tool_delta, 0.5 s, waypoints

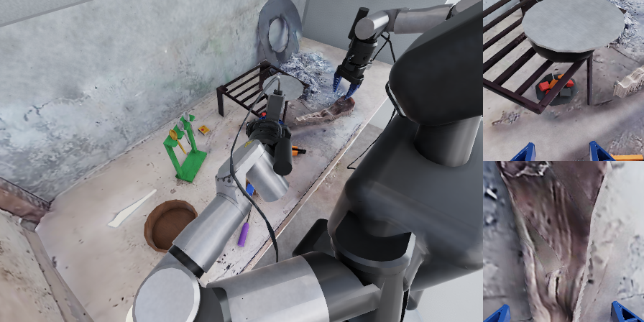R 449 619 807, 0 100 -1, 51 0 -86, 60. L 93 470 483, 21 37 90, 97 1 -22, 32. Camera 750, 0 82 57, 100 0 0

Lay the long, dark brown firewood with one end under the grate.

R506498512500501499512 L500500500500500500501
